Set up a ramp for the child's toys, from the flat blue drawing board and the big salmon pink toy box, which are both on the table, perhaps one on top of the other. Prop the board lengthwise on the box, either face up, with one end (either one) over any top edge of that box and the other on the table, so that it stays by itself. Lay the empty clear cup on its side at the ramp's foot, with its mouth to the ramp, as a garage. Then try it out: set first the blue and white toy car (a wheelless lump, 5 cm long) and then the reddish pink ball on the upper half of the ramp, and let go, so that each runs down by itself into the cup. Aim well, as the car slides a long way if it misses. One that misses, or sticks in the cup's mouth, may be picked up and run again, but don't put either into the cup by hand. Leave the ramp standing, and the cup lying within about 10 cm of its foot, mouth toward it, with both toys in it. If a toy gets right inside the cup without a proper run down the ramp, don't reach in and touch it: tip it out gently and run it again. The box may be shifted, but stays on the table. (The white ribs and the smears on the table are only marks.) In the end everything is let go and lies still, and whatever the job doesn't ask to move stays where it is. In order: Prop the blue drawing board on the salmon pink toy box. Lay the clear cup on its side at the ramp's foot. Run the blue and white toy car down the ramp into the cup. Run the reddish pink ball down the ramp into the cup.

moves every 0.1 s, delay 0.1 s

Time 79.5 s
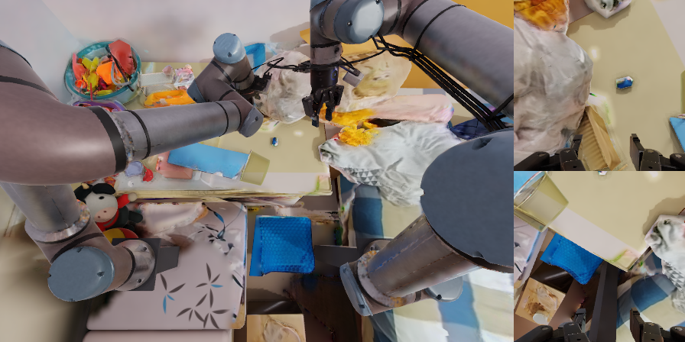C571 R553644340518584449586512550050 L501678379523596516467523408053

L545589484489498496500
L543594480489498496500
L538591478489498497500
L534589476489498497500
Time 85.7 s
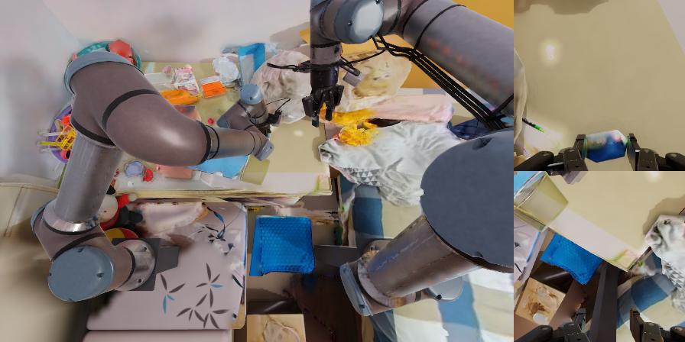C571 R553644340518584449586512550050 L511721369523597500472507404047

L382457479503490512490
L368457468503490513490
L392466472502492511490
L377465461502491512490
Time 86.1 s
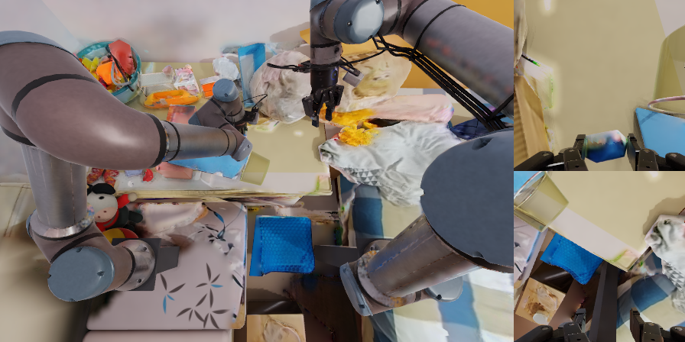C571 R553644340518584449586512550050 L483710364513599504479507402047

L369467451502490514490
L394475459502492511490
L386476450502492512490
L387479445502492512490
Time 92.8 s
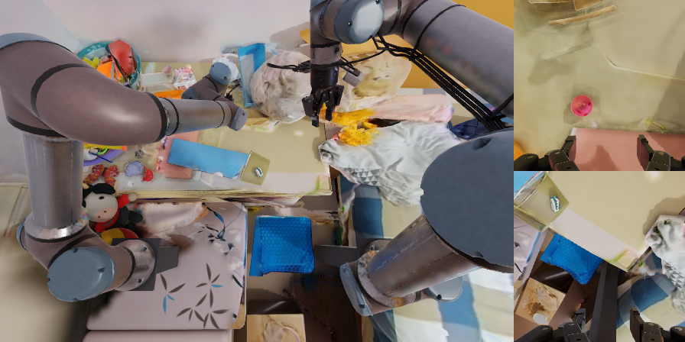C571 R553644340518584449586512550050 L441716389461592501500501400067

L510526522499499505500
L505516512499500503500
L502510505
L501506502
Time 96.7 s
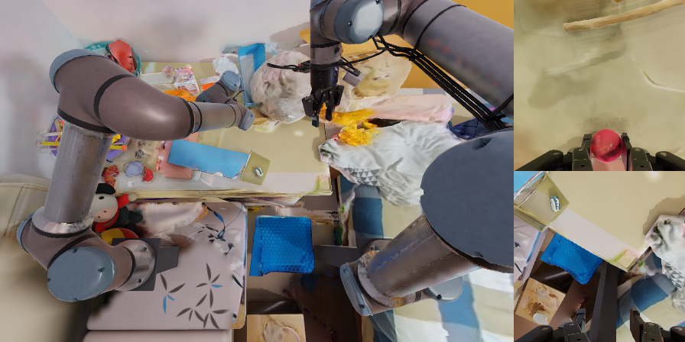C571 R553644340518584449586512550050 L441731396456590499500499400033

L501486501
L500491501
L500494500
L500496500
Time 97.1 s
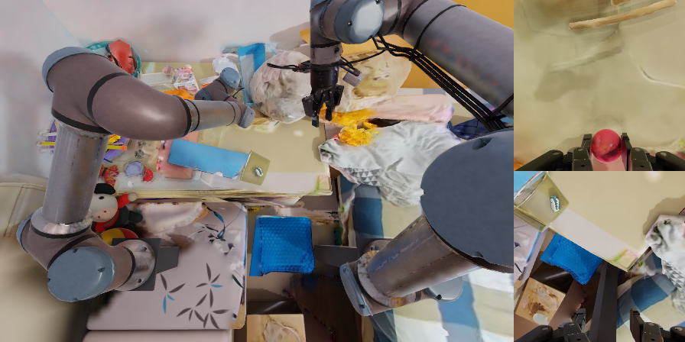C571 R553644340518584449586512550050 L441727396456590499500499400033

hold
hold
hold
hold
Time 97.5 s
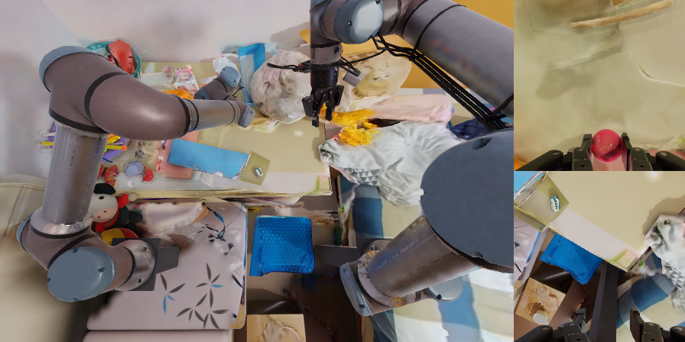C571 R553644340518584449586512550050 L441726396456590500500500400033

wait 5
L498495490499500502490
L492477463498500508490
L482455430498500515490
L471433403498501521490
L473442417499502518490
L467441414500503519490
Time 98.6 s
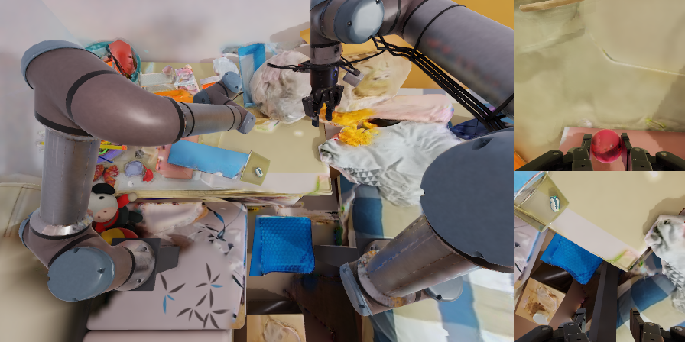C571 R553644340518584449586512550050 L437718383447585498501498400033

L469451430500503515490
L477464449500502511490
L485476468500501507490
L492486483500501504490
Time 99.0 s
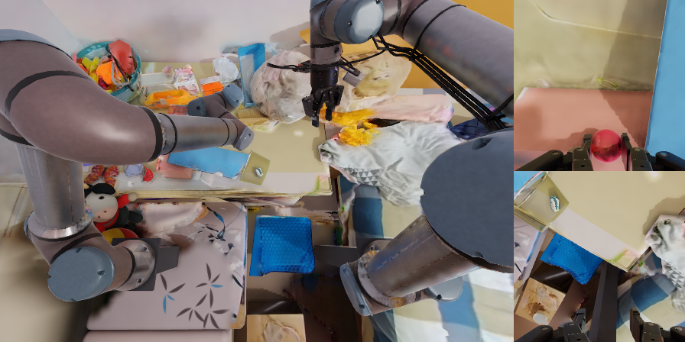C571 R553644340518584449586512550050 L431706365437577498499497400033

L496492492
L498496496
L500497498
L500498499
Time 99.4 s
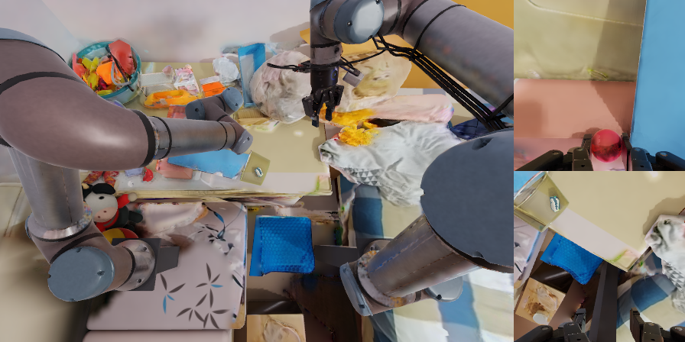C571 R553644340518584449586512550050 L429704362435576499499497400033

hold
hold
hold
L498495483500500502490
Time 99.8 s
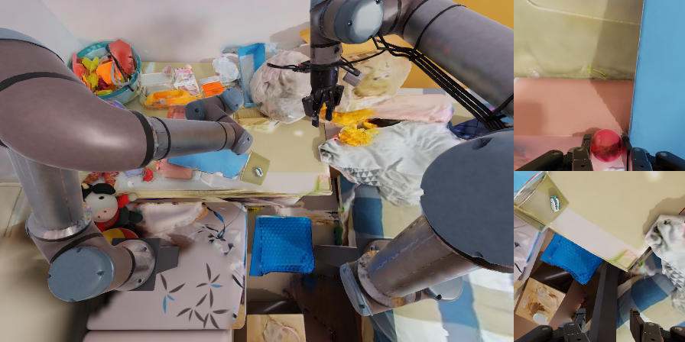C571 R553644340518584449586512550050 L429704362434575499498497400033

L488484445501502508490
L474473410503503513490
L467471403504504515490
L471476422503504512490
L478485449502503508490
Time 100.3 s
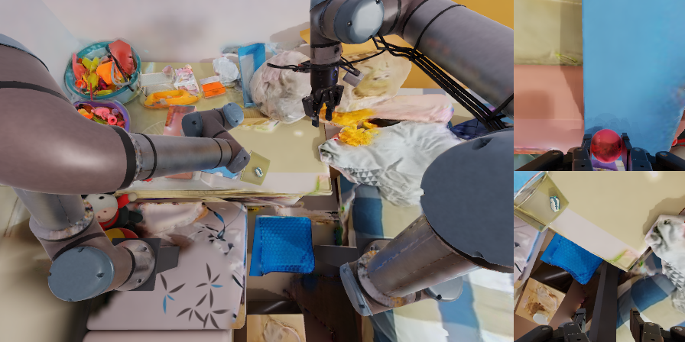C571 R553644340518584449586512550050 L425699345428570501497499400033

L487492473501502504490
L493496487
L497498494
L498499497
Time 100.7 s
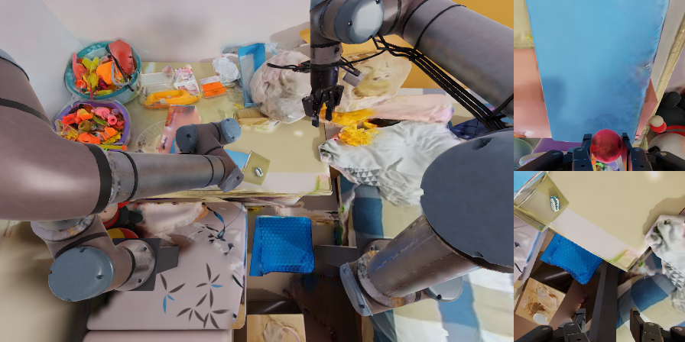C571 R553644340518584449586512550050 L421696335425566504494500400033

hold
hold
hold
hold
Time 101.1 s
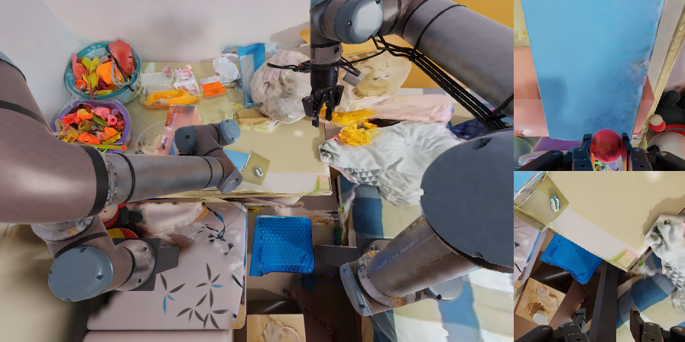C571 R553644340518584449586512550050 L420695335425566504494500400033

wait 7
L498505500
L497509500
L495512501
L494513500
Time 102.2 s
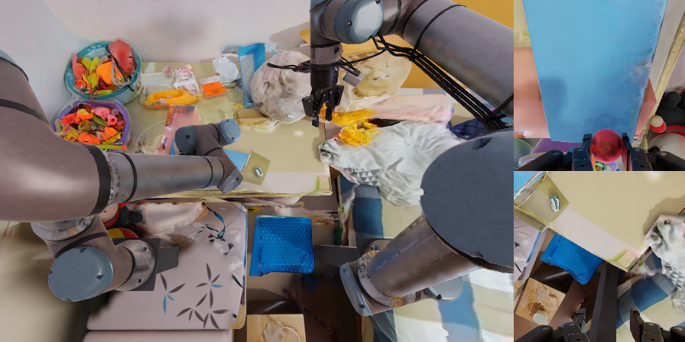C571 R553644340518584449586512550050 L420696335425566504494500400033

L494513501
L495510500500500501521
L496507500500500501521
L497504500500500501521
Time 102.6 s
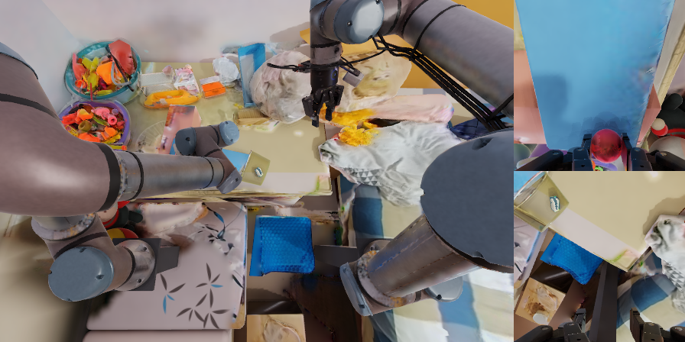C571 R553644340518584449586512550050 L419699335425566504494500400033

L498502500500500500521
L499500500500500500518
hold
hold
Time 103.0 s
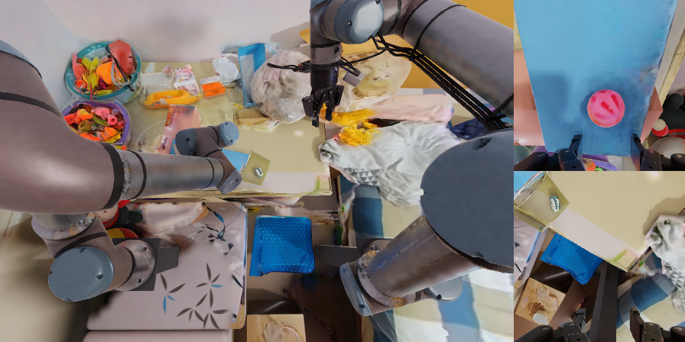C571 R553644340518584449586512550050 L419700335425566504495500400054

hold
hold
hold
hold
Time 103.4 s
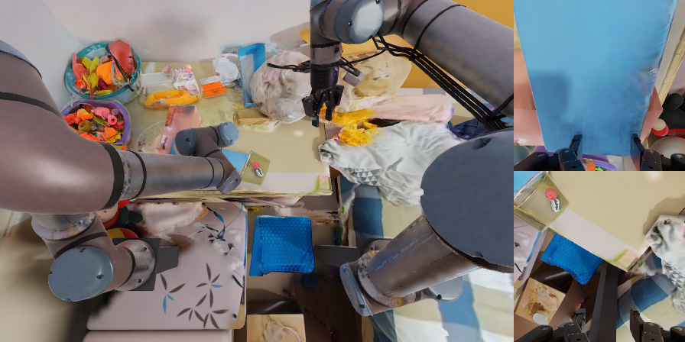C571 R553644340518584449586512550050 L419700335425566504495500400054

hold
hold
L500494500500500500534
L500489500500500500534
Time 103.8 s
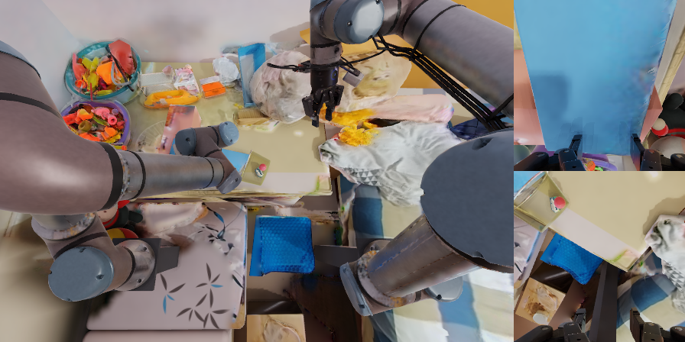C571 R553644340518584449586512550050 L419700335425566504494500400054

L500483500500500500534
L500479500500500500534
L501479500501500500521
L501484500501500500505
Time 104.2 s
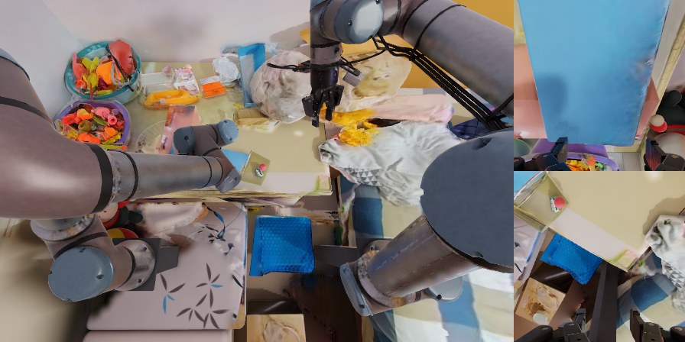C571 R553644340518584449586512550050 L419696335425566504494499400085

L501489500
L501494500
L501497501
hold
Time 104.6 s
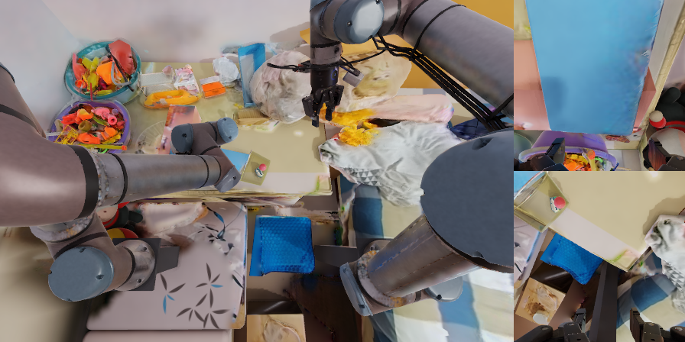C571 R553644340518584449586512550050 L418693335425566504495500400088

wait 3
L501490496
L501465487
L499433473
L493407459
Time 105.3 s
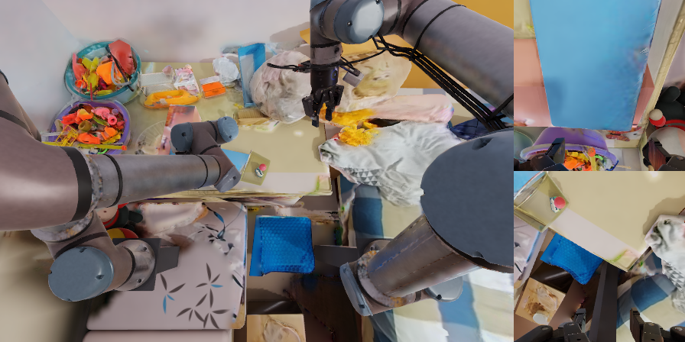C571 R553644340518584449586512550050 L419690334425566505494501400088

L487398451
L484411455
L486437466
L490462478
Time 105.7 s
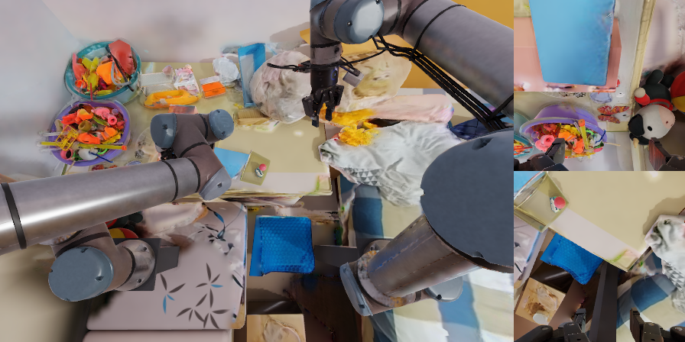C571 R553644340518584449586512550050 L417667325425566505494501400088

L494481488
L496492493
L498497496
L499499498
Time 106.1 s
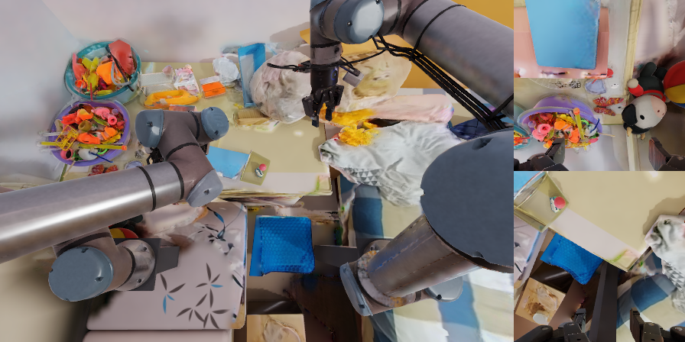C571 R553644340518584449586512550050 L416660321425566505494501400088

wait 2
L500502501
L500502501
L500502501
hold
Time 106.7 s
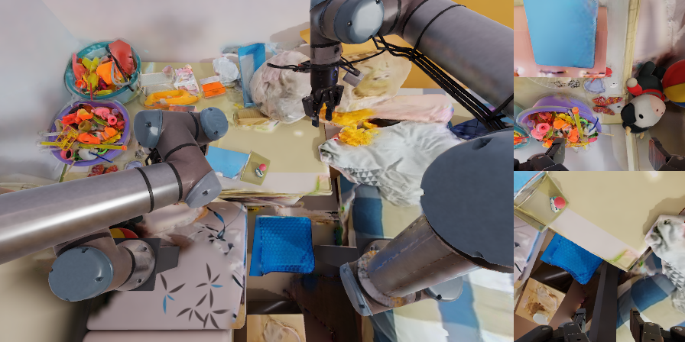C571 R553644340518584449586512550050 L415660320425566504494500400088

hold
hold
hold
hold
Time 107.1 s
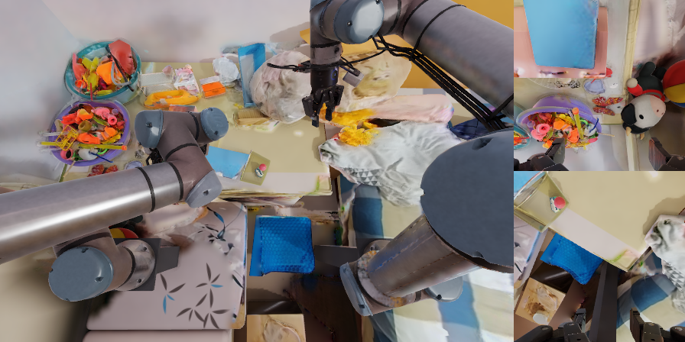C571 R553644340518584449586512550050 L415661320425566504494500400088

hold
hold
hold
hold
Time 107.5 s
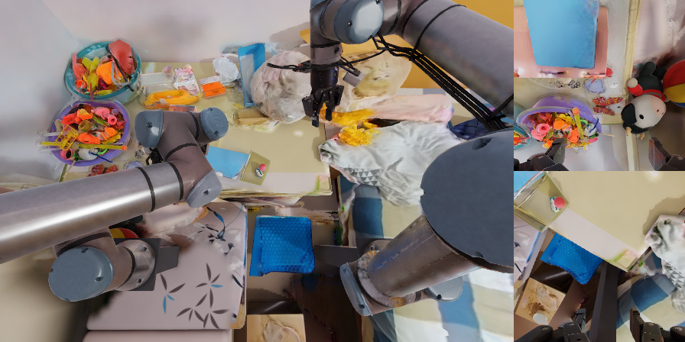C571 R553644340518584449586512550050 L415661321425566504494500400088

hold
hold
hold
hold
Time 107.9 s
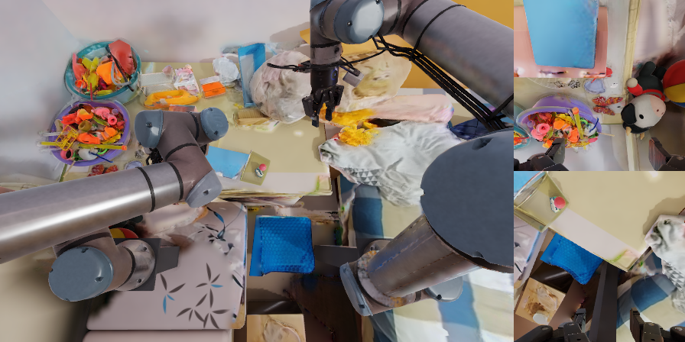C571 R553644340518584449586512550050 L415660320425566504494500400088

hold
hold
hold
hold
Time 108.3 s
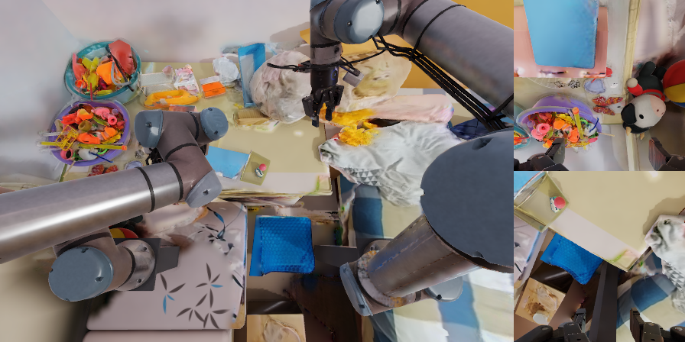C571 R553644340518584449586512550050 L415660320425566504494500400088

done
